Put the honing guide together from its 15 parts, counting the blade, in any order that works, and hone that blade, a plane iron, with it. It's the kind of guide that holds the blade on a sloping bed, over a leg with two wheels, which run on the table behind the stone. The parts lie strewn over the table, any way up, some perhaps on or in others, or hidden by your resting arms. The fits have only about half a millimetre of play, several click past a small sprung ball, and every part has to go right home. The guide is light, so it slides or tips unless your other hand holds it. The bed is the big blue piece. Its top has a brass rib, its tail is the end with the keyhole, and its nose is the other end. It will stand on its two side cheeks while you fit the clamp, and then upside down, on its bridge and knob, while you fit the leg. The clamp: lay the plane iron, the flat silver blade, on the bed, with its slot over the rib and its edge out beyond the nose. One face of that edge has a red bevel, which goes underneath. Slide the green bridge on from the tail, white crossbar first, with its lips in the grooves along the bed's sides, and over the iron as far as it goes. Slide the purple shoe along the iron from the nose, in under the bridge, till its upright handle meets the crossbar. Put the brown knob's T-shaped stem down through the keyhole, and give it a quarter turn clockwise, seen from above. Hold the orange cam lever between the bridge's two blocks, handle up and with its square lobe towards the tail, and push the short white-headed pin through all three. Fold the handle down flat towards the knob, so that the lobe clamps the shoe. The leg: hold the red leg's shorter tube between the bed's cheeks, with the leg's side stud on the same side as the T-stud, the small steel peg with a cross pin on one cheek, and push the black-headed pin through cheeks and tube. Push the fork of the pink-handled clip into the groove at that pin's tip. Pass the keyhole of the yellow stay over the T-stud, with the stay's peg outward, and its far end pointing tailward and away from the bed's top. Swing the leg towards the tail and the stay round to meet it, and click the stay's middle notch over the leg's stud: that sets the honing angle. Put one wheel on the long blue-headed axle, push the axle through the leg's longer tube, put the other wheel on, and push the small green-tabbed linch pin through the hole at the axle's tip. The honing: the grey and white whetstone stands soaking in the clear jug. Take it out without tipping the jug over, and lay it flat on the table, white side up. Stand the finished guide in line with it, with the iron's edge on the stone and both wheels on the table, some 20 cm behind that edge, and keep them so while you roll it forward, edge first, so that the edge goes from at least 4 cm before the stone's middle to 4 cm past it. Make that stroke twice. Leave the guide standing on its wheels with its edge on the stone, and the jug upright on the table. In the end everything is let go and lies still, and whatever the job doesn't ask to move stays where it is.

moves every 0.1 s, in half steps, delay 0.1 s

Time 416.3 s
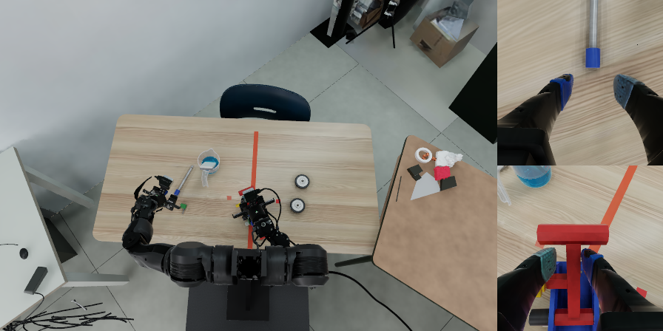C570 R497804330471561574592499538024e550766255 L418821336521588543590500456040e417743273

R521468452
R512480470
R505494487
R504500498
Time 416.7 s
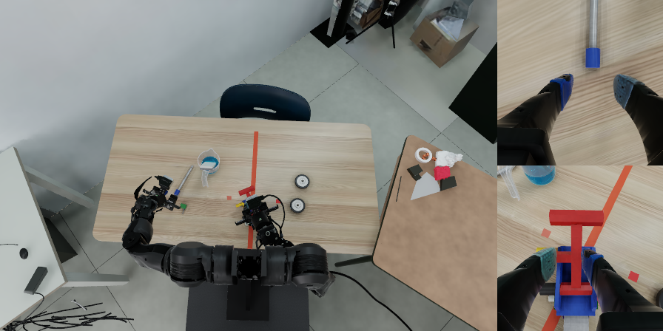C570 R499799323470561574592499538024e555764250 L418821336521588543590500456040e417743273

R503500499
R503500499
hold
hold
hold
